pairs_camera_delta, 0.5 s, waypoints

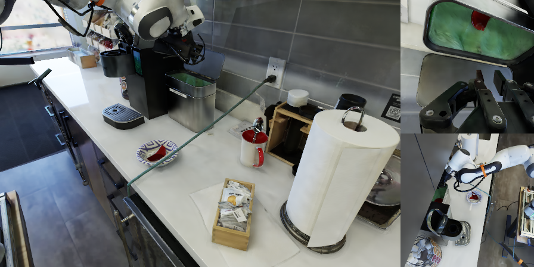R -37 -299 923, 21 33 92, -90 -30 31, 24. Camera 540, 1 -84 -54

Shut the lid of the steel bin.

position x=+31 y=-25 z=-15 rotation rx=+4.9 ry=+13.8 rz=+1.1 grip=-24
